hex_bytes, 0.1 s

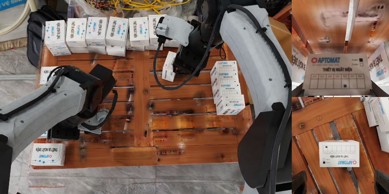R 91 596 313, -31 94 10, 32 1 95, 76. L -235 662 151, -59 81 -3, 5 -1 -100, 50. Camera 703, 0 95 33, 100 0 0

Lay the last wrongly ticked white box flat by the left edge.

8007FD8198077FA8053777F47FE8177E98077F2E8A
